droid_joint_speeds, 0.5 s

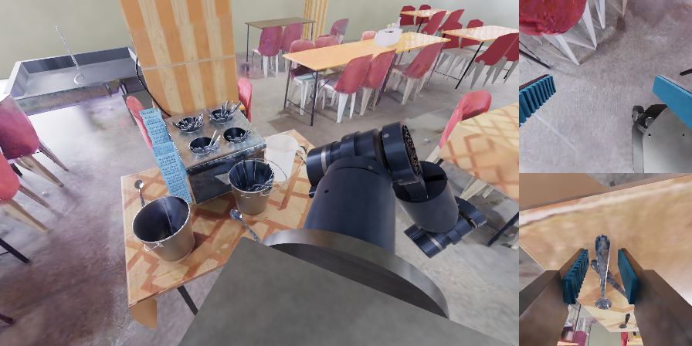R joints 54 -70 144 82 44 -55 -7, 14 -864 19, 24 -28 -93, 76 65 0, 29. L joints -44 -90 115 -142 26 67 -16, 334 420 35, 53 0 -85, 0 -100 0, 92. Torso joints 555. Base. Head -66 42. Camera 104 -71 765, 31 -67 -67, -91 -41 -1

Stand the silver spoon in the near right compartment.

[0.00, 0.02, -0.01, -0.02, 0.00, 0.00, 0.00, 0.69, 0.00, 0.00, 0.00, 0.00, 0.00, 0.00, 0.00, 0.00, 0.000, 0.000, 0.000, 0.000, 0.00, 0.00]
